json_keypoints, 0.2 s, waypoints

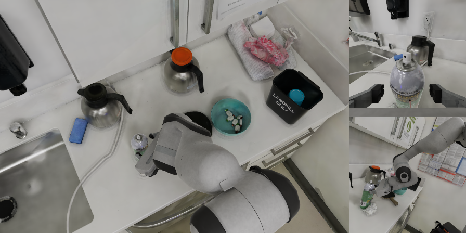R 512 315 143, 46 71 -53, 84 -54 -1, 75. Camera 84 206 1212, 46 0 -89, -2 -100 -1
{"arm": {"points": [457.1, 229.5, 207.1, 471.7, 341.1, 143.8, 551.8, 289.4, 143.0]}}

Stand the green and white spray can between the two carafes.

{"arm": {"points": [464.5, 240.2, 199.3, 478.3, 352.2, 135.6, 560.6, 299.1, 135.4]}}
